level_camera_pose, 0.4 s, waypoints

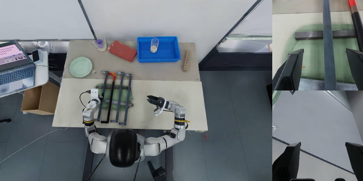R 81 802 203, -95 -9 31, -10 -82 -57, 55. L -268 934 282, 5 62 79, 100 1 -7, 51. Camera 1030, 0 95 30, 100 0 0
R520701301405491531490418443055 L433734321505562579600501493051

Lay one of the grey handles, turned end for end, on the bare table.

R520699300404494529488419442055 L436735320507562578600500491050
